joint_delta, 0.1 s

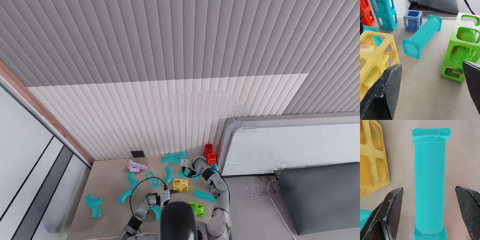R joints -74 -32 58 38 17 38 64, 365 -82 67, 8 35 -93, 96 -27 -2, 53. L joints -13 44 -24 -20 -25 14 -54, 206 3 94, 7 -95 -31, -100 -7 0, 59. Camera -47 -11 1051, 66 -4 -75, -10 -99 -3

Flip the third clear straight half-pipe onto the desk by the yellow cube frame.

R495505505503494500497501 L500500500500500500500501
